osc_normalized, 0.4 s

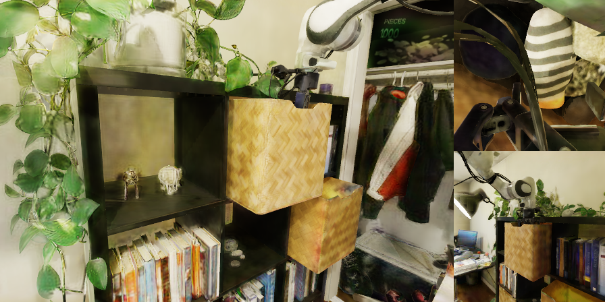R 529 40 607, 8 3 -100, 45 -89 1, 71. Camera 78 695 646, 77 -61 -18, -61 -79 3

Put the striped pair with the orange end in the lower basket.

[0.008, 0.001, -0.069, 0.003, -0.005, 0.002, -0.59]
